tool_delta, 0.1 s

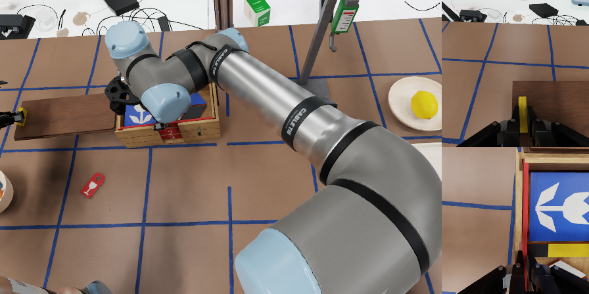R -188 691 394, 0 100 0, -10 0 99, 7. L -603 663 413, -6 77 63, 99 0 10, 13. Camera 798, -4 91 42, 100 5 0

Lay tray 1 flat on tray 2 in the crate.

R500500505500500500493 L500500500500500500487
